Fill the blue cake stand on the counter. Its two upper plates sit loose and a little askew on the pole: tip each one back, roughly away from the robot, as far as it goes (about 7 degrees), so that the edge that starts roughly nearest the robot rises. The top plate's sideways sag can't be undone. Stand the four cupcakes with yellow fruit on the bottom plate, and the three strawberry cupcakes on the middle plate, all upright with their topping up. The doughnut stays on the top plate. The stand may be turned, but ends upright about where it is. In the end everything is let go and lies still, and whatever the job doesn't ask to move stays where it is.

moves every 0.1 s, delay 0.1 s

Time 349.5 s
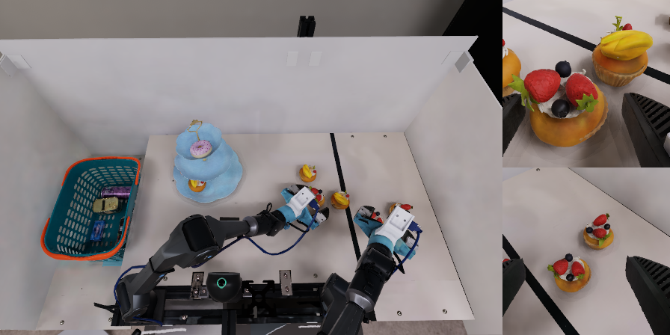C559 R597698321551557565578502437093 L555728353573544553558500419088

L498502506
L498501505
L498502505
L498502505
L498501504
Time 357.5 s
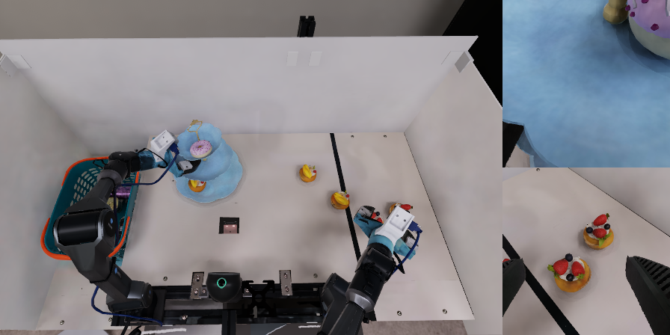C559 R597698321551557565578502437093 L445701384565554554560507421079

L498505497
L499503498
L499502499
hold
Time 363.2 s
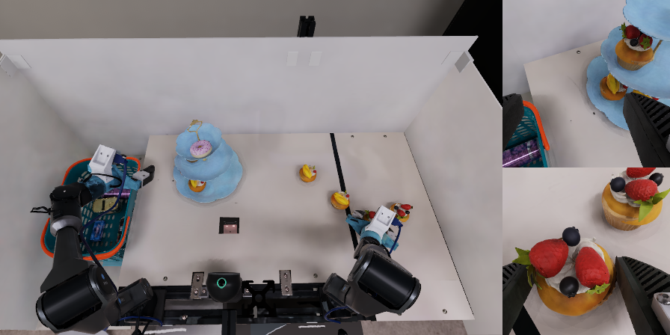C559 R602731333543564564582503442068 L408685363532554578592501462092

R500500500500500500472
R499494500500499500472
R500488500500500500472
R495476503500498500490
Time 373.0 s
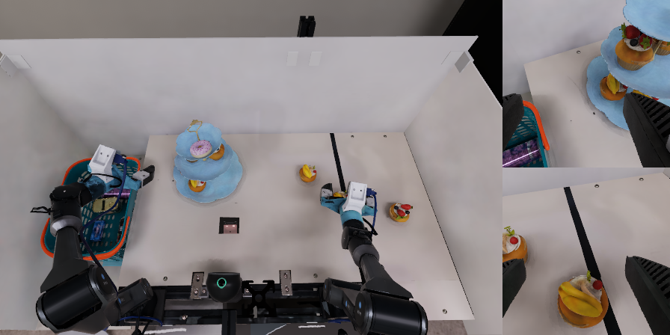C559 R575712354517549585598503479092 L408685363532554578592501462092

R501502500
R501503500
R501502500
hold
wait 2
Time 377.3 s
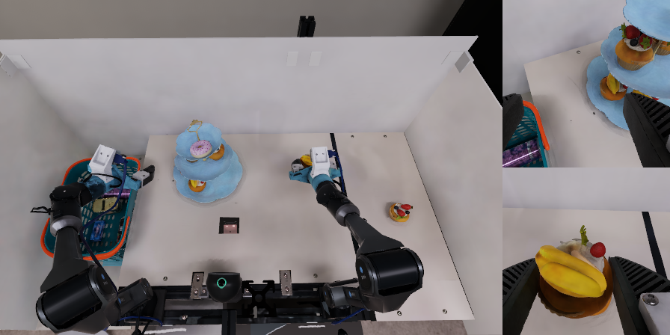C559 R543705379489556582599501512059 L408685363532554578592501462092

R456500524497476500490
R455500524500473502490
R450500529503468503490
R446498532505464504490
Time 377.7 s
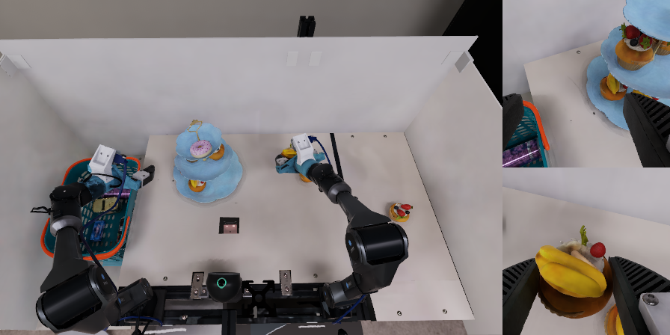C559 R528708387468561572592502539059 L408685363532554578592501462092

R447500529506463504490
R447501525506463505490
R447503523506463506490
R447504522506463506490
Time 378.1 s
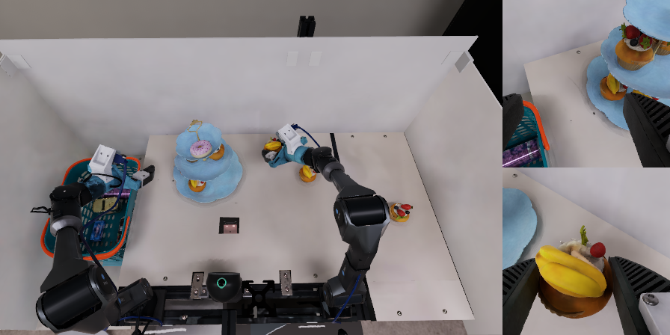C559 R514712396444558559574503567059 L408685363532554578592501462092

R448507518505465505490
R450508515504467504490
R454508511504472503490
R456506508503476503490
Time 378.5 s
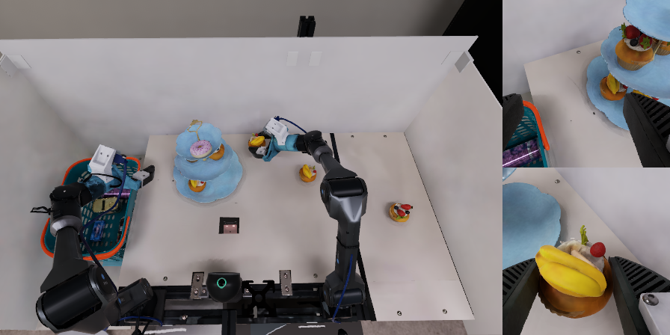C559 R497718406422552535543502590059 L408685363532554578592501462092

R464502503501482503490
R473499500500487503490
R484495497500492502490
R491492495500495502490
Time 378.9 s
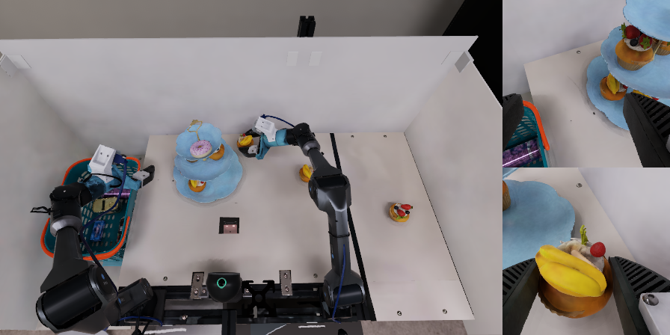C559 R487722409417550522526502596059 L408685363532554578592501462092

R495490495501497502490
R495490495501497502490
R495490495501497502490
R496490496500497502490
R496490496500498502490
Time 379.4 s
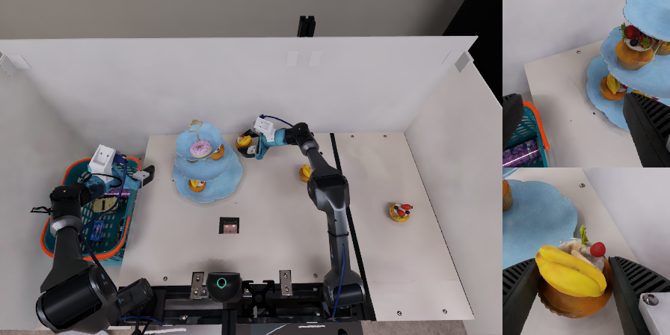C559 R486723409416550520525502597059 L408685363532554578592501462092

R497491498
R498494500
R499495500
R500495501
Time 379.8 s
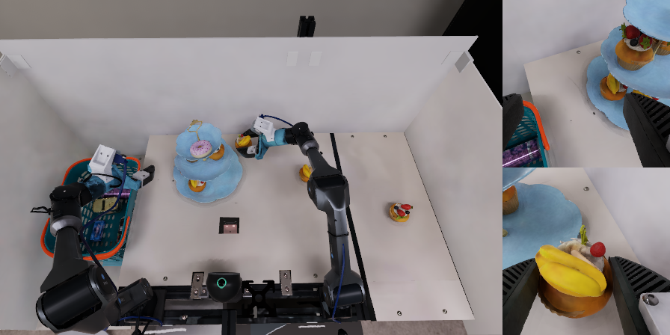C559 R486722408415550519523502597059 L408685363532554578592501462092

R500496501
R500497501
hold
hold
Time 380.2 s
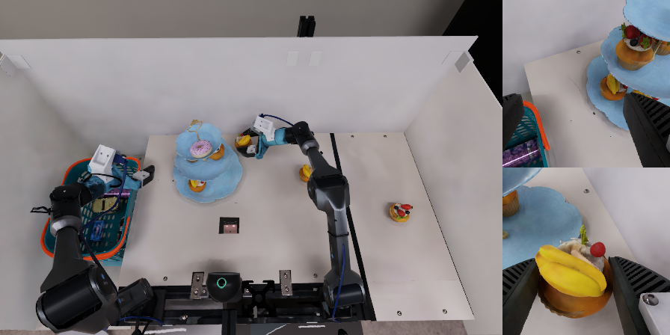C559 R486721408415549519523502597059 L408685363532554578592501462092

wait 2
R494502495
R488504491
R480507486
R475510483
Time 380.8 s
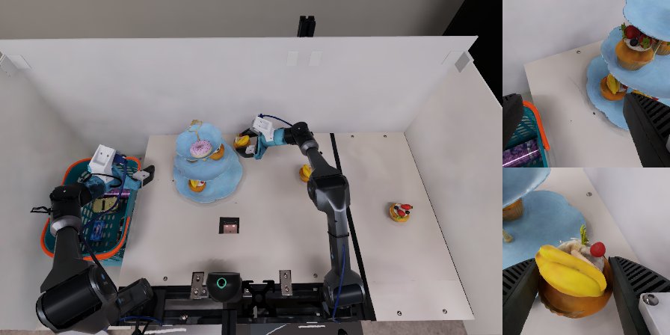C559 R485720407415549519523503597059 L408685363532554578592501462092

R473512482
R473512483
R475514485
R478517487
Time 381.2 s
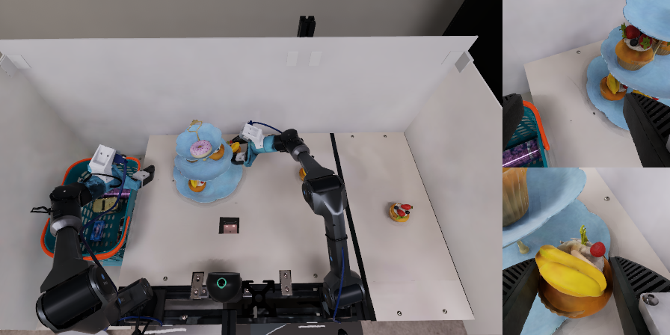C559 R474722399414548518522504597059 L408685363532554578592501462092

R482518489
R485517490
R490515493
R493514495
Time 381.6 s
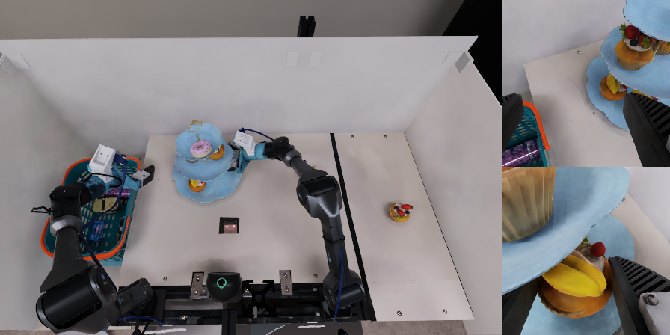C559 R467725395414548518522503597059 L408685363532554578592501462092

R497512498
R500512499
R502511500500500498518
R502511500500500498518
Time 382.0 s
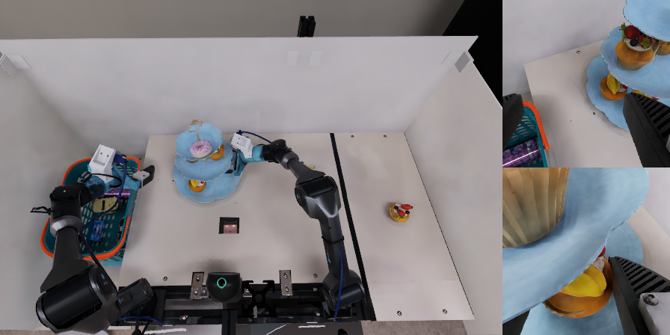C559 R466726394414548519523503597061 L408685363532554578592501462092

R502511500500500498513
R502511500
R502511500
R502511500
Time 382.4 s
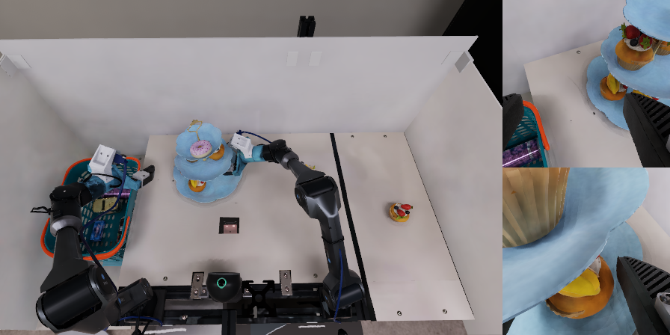C559 R466726394414548519523503597076 L408685363532554578592501462092

R502510500
R502509500
R502507499
R501505499
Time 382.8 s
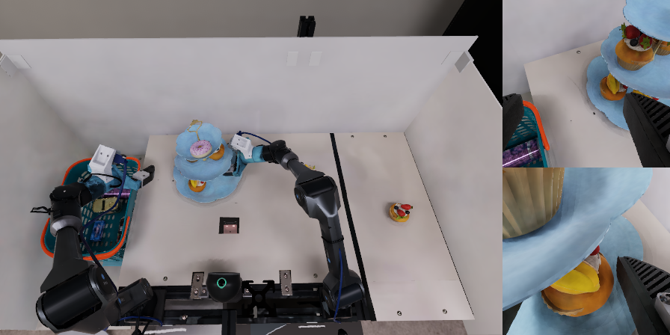C559 R466728394415548519523502597076 L408685363532554578592501462092

R501503499
R501502499
R501502499
hold
hold
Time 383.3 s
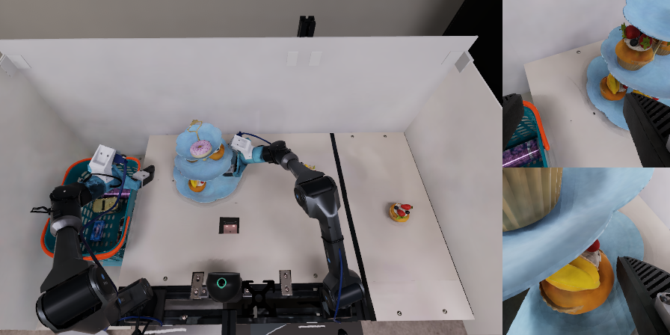C559 R466729394415549519523502597076 L408685363532554578592501462092

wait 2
R509496497
R518493494
R535480490
R548464489
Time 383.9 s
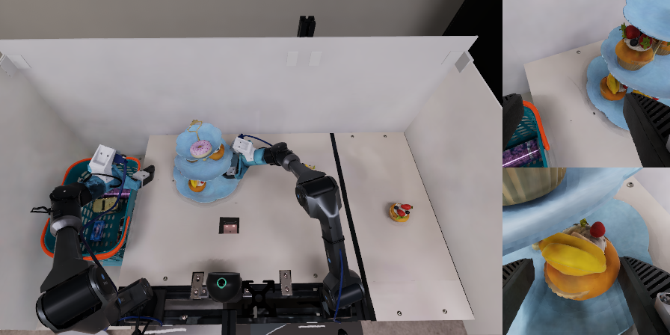C559 R469730392416551518523504597076 L408685363532554578592501462092

R557456486501503498500
R560457483499506495500
R557468482497514489505
R554478481494520486505
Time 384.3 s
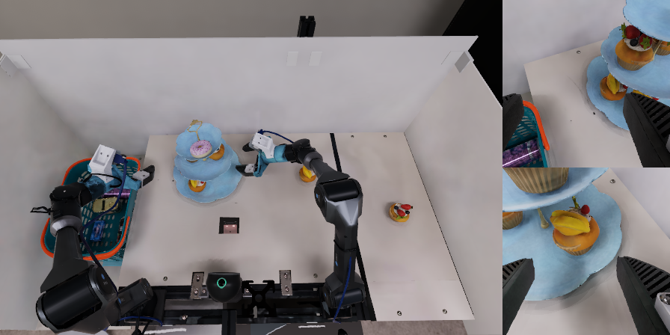C559 R488719389419554523528502596077 L408685363532554578592501462092

R552487485494526485505
R550491488495529485500
R549493489498531488500
R549493490500533490500
